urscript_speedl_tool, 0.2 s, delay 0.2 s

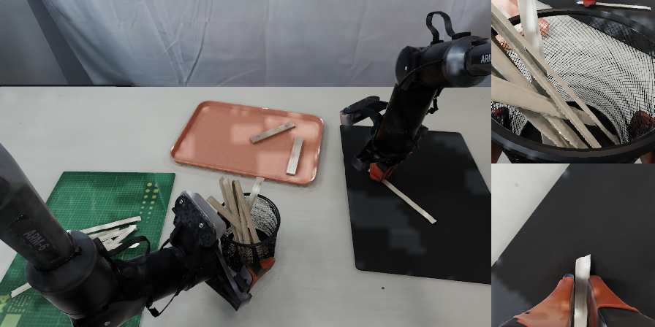R 247 465 425, -1 100 0, 85 1 53, 6. L -5 447 268, 72 42 56, 61 0 -79, 86. Camera 483, -1 72 70, 100 1 0

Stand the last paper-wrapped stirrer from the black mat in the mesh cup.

speedl(in_tool([-0.006, -0.009, -0.190, -0.05, 1.00, -0.01]), a=5) # right
rq_move(255) # right
speedl(in_tool([0.000, 0.000, 0.000, 0.00, 0.00, 0.00]), a=5) # left
rq_move(54) # left
